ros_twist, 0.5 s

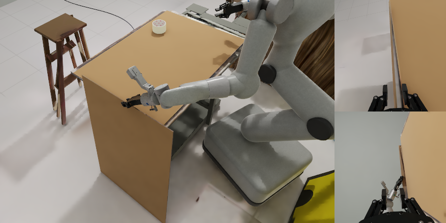R 407 69 197, 26 96 -8, -2 -8 -100, 24. L 225 735 43, 73 37 -58, 33 -93 -18, 27. Camera -532 996 913, 54 -34 -77, -54 -84 0

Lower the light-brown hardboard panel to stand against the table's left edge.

right_twist: {linear: {x: 0.000, y: 0.000, z: 0.000}, angular: {x: 0.00, y: 0.00, z: 0.00}}
right_gripper: {position: 0.025}
left_twist: {linear: {x: -0.030, y: -0.015, z: 0.044}, angular: {x: 0.00, y: 0.00, z: 0.00}}
left_gripper: {position: 0.028}
